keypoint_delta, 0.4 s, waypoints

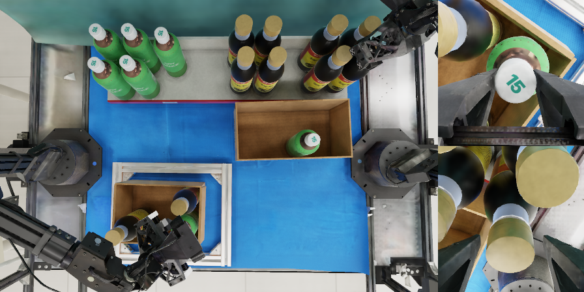R 320 598 229, 0 100 0, 90 0 43, 54. L -109 680 -169, 30 94 18, 54 -1 -84, 29. Camera 870, -2 100 6, 100 2 0

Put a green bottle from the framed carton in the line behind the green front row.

R500441500502499500502499500 L499449501485500524516500476
